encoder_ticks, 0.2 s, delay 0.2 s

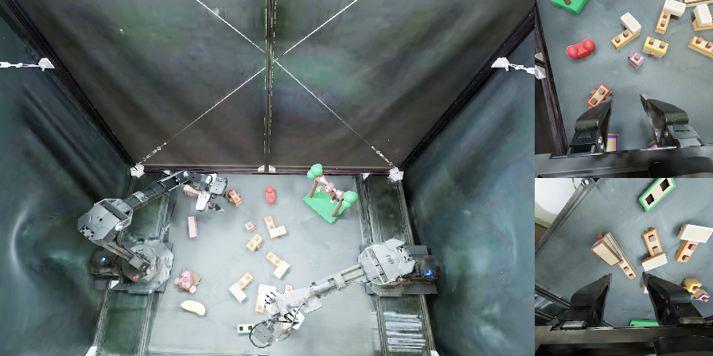R joints 20 20 -7 0 78 -32, -153 -56 122, 1 -2 -100, 60 80 -1, 51. L joints 57 0 32 -46 53 97, 230 170 106, -16 -60 -78, -97 26 0, 46. Camera -223 8 1241, 45 -1 -89, 1 -100 2
2276,2270,1967,2043,2937,1680,51,2693,2052,2411,1523,2653,3156,46

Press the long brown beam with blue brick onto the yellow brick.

2338,2247,2000,2045,2911,1421,51,2691,2058,2406,1510,2653,3164,47
